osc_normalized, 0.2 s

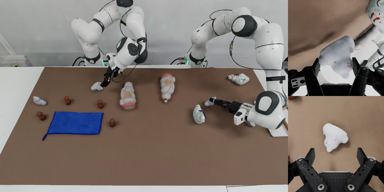R 320 -283 72, -6 -60 -79, -99 13 -1, 85. L 459 414 56, -70 -58 -42, 30 -77 56, 66. Camera 1036 -40 875, -59 2 -80, 1 100 2

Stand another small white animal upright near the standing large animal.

[0.000, 0.000, 0.000, 0.000, 0.000, 0.000, -0.94, -0.001, 0.000, 0.004, 0.000, 0.000, 0.000, 0.42]
